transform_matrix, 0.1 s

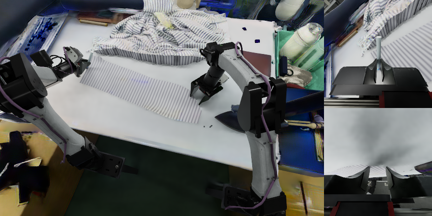R 368 -39 11, -21 17 -96, -60 -80 -1, 52. L 424 515 51, 87 -39 -30, -48 -80 -37, 11. Camera 2 -3 704, 37 14 -92, 24 -97 -5
right matrix: 0.776 -0.596 -0.205 0.368 -0.573 -0.803 0.167 -0.039 -0.264 -0.012 -0.964 0.011; gripper: 0.052
left matrix: 0.093 -0.483 0.871 0.424 -0.462 -0.796 -0.392 0.515 0.882 -0.366 -0.296 0.051; gripper: 0.011

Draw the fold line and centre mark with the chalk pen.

right matrix: 0.767 -0.595 -0.240 0.362 -0.591 -0.801 0.099 -0.052 -0.251 0.066 -0.966 -0.013
left matrix: 0.085 -0.500 0.862 0.422 -0.451 -0.790 -0.414 0.519 0.888 -0.353 -0.293 0.067; gripper: 0.000
